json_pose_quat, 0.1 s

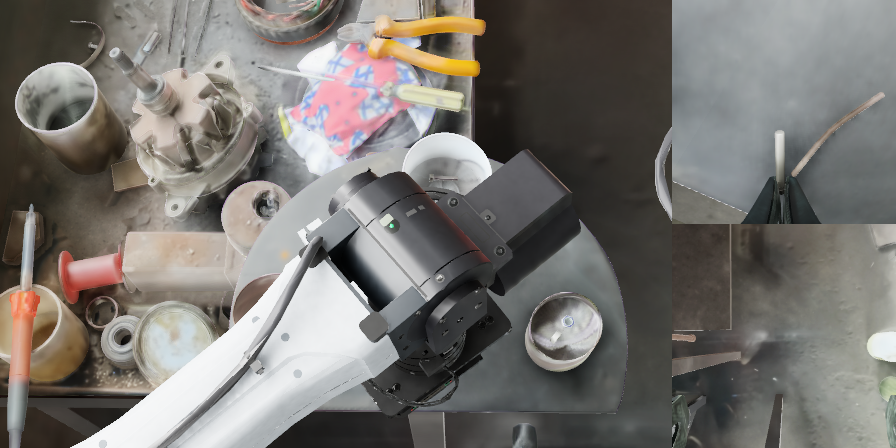R 277 -276 306, 47 0 -89, -2 -100 -1, 98. L 196 11 222, 8 1 -100, 59 -80 4, 5. Camera 3 -8 905, 41 12 -91, 3 -99 -11
{"right": {"position": [0.277, -0.276, 0.306], "rotation": [0.005, -0.971, 0.010, -0.240], "gripper": 0.098}, "left": {"position": [0.196, 0.011, 0.222], "rotation": [0.008, 0.949, 0.312, 0.037], "gripper": 0.005}}

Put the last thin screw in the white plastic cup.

{"right": {"rotation": [0.005, -0.971, 0.011, -0.240]}, "left": {"position": [0.192, 0.017, 0.249], "rotation": [0.053, 0.947, 0.313, 0.055], "gripper": 0.001}}
